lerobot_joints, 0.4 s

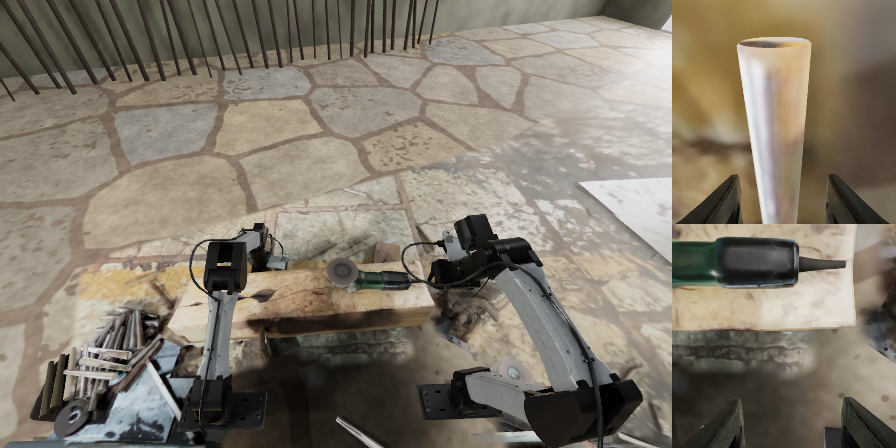R joints 7 70 75 -76 -7 8, 241 -258 361, 29 16 -94, 3 -99 -16, 47. L joints -2 157 116 -50 1 87, 481 288 7, -2 -2 -100, -100 -1 2, 42. Camera -102 43 1002, 65 -4 -76, -4 -100 2
{"right_j1.pos": 7.2, "right_j2.pos": 70.4, "right_j3.pos": 74.9, "right_j4.pos": -76.3, "right_j5.pos": -7.3, "right_j6.pos": 8.1, "right_grip.pos": 48, "left_j1.pos": -2.0, "left_j2.pos": 157.3, "left_j3.pos": 116.0, "left_j4.pos": -50.1, "left_j5.pos": 1.2, "left_j6.pos": 87.4, "left_grip.pos": 42}

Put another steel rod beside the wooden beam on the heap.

{"right_j1.pos": 7.2, "right_j2.pos": 70.4, "right_j3.pos": 74.9, "right_j4.pos": -76.3, "right_j5.pos": -7.3, "right_j6.pos": 8.1, "right_grip.pos": 49, "left_j1.pos": -2.0, "left_j2.pos": 158.4, "left_j3.pos": 115.7, "left_j4.pos": -49.2, "left_j5.pos": 1.0, "left_j6.pos": 87.4, "left_grip.pos": 42}
